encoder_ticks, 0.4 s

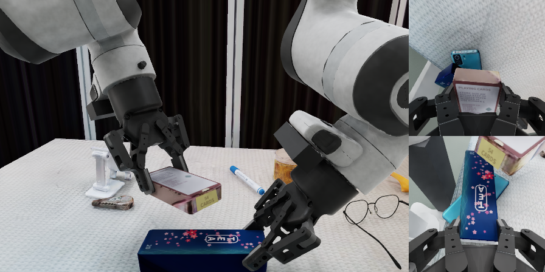R joints -4 1 23 -165 86 140 156, 265 -49 54, -9 66 -75, 99 14 1, 44. L joints -5 -6 -9 -154 -37 129 -84, 324 88 122, -28 -40 -87, 81 -59 1, 58. Camera -101 -28 333, 94 12 -31, 13 -99 0
2005,2057,2313,172,3023,3636,3821,44,1990,1977,1947,301,1626,3519,1092,58

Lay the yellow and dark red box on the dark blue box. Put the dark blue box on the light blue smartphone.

2014,2121,2320,186,3102,3674,3760,4,1917,1919,1888,158,1456,3675,1027,18
